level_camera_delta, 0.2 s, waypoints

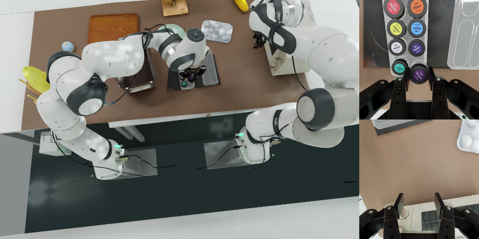R 365 888 661, 0 100 -1, 8 1 100, 57. L 51 1006 525, 0 100 0, 99 0 15, 34. Camera 1086, -1 96 28, 100 1 0

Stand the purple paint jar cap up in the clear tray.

R500497499500500500501 L498500499500500500466
